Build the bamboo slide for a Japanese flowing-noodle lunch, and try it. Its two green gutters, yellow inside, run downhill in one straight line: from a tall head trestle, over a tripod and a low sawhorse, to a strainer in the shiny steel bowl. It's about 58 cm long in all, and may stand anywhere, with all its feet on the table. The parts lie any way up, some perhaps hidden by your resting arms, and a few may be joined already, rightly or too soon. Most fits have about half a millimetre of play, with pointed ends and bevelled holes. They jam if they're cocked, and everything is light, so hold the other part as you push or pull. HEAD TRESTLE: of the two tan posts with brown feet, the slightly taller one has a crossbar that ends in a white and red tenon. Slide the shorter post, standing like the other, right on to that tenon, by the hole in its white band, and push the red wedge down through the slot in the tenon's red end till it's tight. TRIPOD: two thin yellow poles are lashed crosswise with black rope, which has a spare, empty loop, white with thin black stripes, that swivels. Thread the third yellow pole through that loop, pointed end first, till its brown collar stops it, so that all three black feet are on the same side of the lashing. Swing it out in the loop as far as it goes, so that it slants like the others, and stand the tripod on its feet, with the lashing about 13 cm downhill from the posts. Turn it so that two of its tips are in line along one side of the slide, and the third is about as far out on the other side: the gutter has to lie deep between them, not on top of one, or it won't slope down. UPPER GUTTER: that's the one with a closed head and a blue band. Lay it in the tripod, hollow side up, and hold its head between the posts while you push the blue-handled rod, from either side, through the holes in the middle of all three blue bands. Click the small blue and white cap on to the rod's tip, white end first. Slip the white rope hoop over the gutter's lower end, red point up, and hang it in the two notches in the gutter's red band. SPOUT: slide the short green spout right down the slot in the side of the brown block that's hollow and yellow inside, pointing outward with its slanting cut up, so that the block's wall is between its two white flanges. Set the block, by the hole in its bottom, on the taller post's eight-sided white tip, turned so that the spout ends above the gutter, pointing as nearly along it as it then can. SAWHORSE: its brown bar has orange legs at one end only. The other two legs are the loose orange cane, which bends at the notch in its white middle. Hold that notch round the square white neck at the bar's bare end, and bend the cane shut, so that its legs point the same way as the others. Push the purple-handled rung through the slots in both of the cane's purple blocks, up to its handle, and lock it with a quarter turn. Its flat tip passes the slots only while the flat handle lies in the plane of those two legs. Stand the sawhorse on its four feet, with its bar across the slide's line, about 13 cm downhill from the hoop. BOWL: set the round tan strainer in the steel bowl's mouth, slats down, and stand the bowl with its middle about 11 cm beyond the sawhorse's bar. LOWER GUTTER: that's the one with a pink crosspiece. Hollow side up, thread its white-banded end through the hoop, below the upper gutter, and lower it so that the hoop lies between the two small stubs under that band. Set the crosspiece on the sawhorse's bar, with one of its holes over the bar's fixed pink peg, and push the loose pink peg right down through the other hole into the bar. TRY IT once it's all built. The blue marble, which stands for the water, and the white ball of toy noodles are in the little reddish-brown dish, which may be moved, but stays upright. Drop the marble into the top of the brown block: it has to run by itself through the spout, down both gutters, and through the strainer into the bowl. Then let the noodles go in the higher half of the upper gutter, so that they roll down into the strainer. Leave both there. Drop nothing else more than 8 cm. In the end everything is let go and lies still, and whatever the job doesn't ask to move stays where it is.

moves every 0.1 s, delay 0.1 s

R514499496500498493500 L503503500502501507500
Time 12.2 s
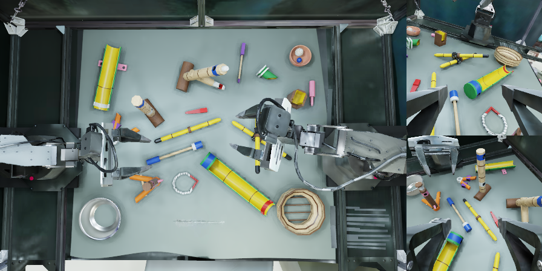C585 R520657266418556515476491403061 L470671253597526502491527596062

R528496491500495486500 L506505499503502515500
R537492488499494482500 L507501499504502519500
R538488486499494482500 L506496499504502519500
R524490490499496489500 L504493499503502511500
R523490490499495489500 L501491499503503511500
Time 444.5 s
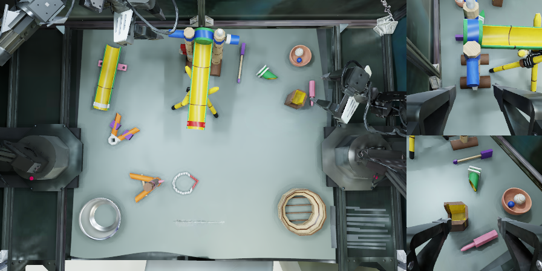C585 R583693299435568534458506409060 L478661329566575495511497599042

R497527480494496500500
R498524482494497500500
R498516487495499501500
R496515491495500501500
R495515494495501501500
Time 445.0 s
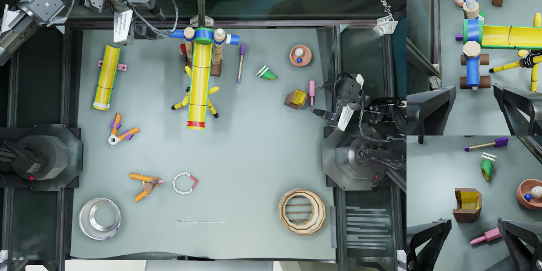C585 R583700295435569530463505407060 L478661329566575495511497599042

R493516493495500501500
R493515493495500501500
R494514493496500501500
R495514493496501501500
R495514493495501501500
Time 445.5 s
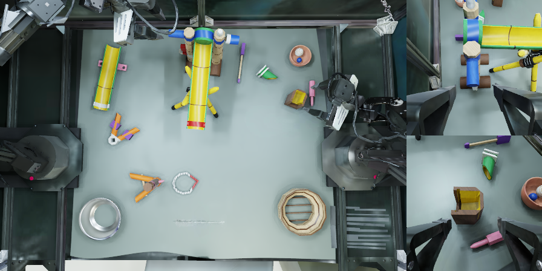C585 R581703296435570530463505407060 L478661329566575495511497599042

R496511492495501501500
R497509491495500501500
R498507492496500501500
R498507492496500501500
R498506492496500501500
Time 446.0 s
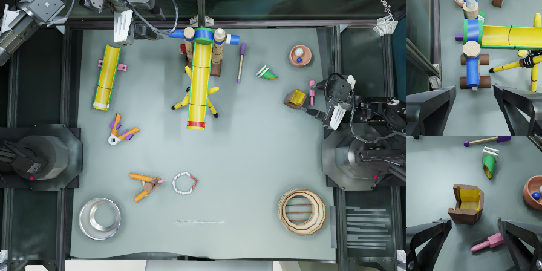C585 R581705296435570529463504407060 L478661329566575495511497599042

R498506491496500501500
R499506491496500501500
R499506492496500501500
R498506491496500501500
R499506492496500501500
R499506491496500501500
R499506491496500501500
R499506492497500501500
R499506492497500501500
R499506492496500501500
R499506491496501501500
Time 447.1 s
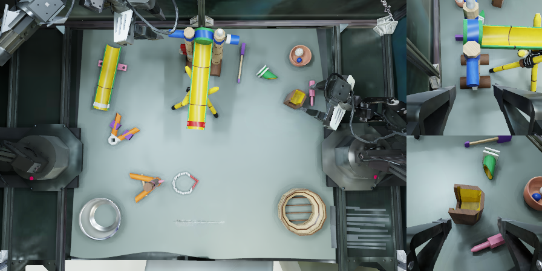C585 R580705296434570529463504407060 L478661329566575495511497599042

R499506492496501500500
R499506492496500500500
R499506491496500501500
R499506492496500501500
R499505493496500501500
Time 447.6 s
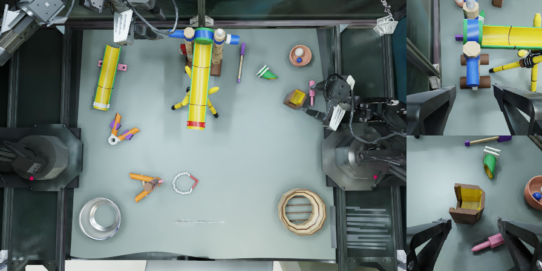C585 R580705296435570529463504407060 L478661329566575495511497599042

R499506492495501501500
R499508490495501501500
R499509488494501501500
R499510487494501501500
R498508488494500501500
R498508489495500501500
R499506492496500501500
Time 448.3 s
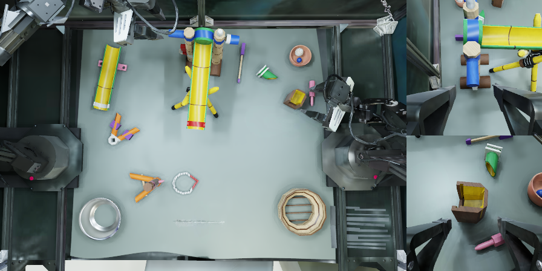C585 R580706295435570528462502407060 L478661329566575495511497599042

R499504494497500501500
R499503495
R500502497499500500500
R500502497
R499502497
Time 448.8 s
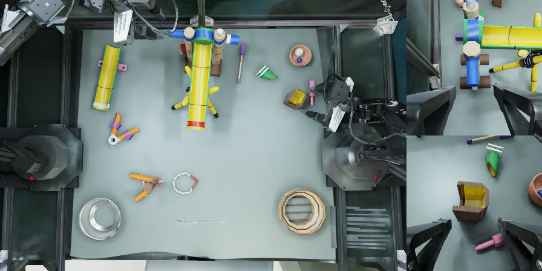C585 R580706295435570528463503407060 L478661329566575495511497599042

R499503496
R499503496497500501500
R499503495497500501500
R499503496497500501500
R499503496497501501500
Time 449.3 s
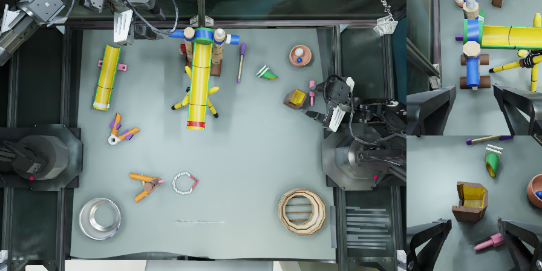C585 R580705295435570528463504407060 L478661329566575495511497599042

R499503497497501501500
R499503496497501501500
R499503496497500501500
R499503496497500501500
R499503496497500501500
R499503497497501501500
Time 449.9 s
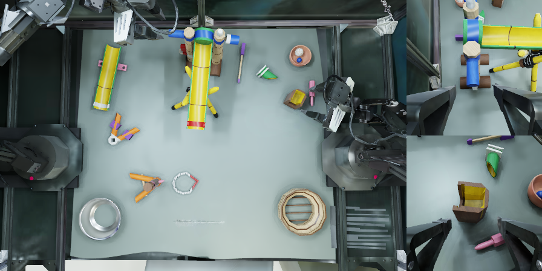C585 R580706294435570528464503407060 L478661329566575495511497599042

R499503497497501501500
R499503497497501501500
R499503497497501501500
R499503497
R499503497
R499503497
R499503498
R499502498
R499501498
hold
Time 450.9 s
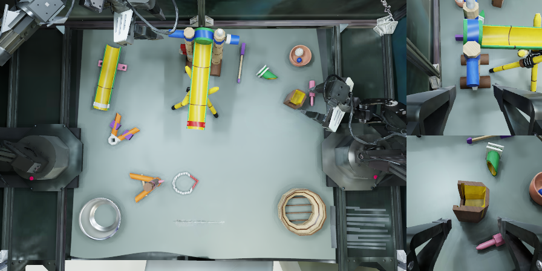C585 R580706294435571527463501407060 L478661329566575495511497599042

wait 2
R494505500500502501500
R488510503500505501500
R487514502499507500500
R489514500498507500500
R494510499498506500500
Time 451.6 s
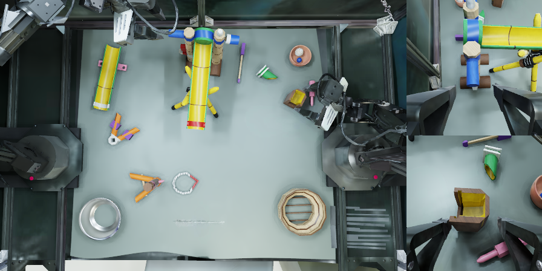C585 R576709296435569532457502410060 L478661329566575495511497599042

R496509499498504500500
R496509499499503499500
R497508498
R498508497
R498507498
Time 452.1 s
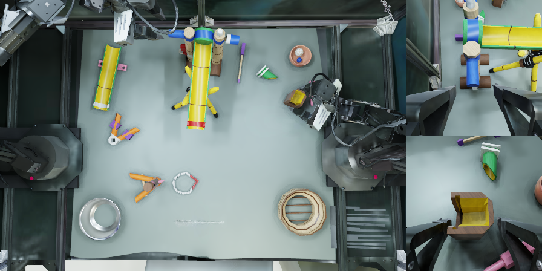C585 R574712297437570534453501412060 L478661329566575495511497599042

R498506498
R498505498
R499505499
R499504499
R500503498
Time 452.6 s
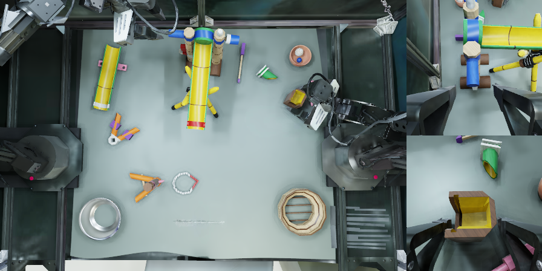C585 R573713298437569535452500412060 L478661329566575495511497599042

R501503497
R502503497
R501503497
R502503497
R502503497
R502503497
R502503497
R502503497
R502503497
R502503496
R501503496
R501503497500499499460
R501503496500498499460
